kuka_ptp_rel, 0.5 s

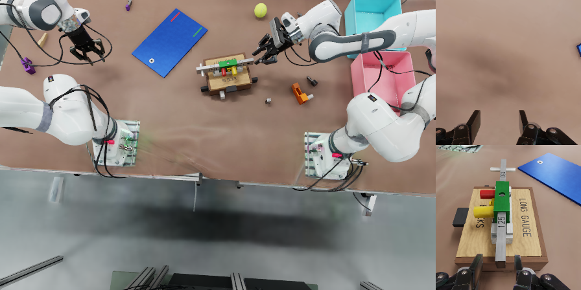R joints 125 -68 -104 -141 -51 154 -47, 380 -138 139, -15 69 -71, 97 23 1, 41. L joints 119 38 -99 -149 38 116 -38, 331 611 116, -24 -10 -97, 40 -92 -1, 50. Camera -246 9 1035, 22 1 -98, 6 -100 0

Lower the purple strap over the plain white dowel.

R: GRIP(40.1)
L: PTP_REL {A1 0.09, A2 -0.09, A3 6.43, A4 5.04, A5 2.06, A6 -1.32, A7 5.96}
L: GRIP(50.2)
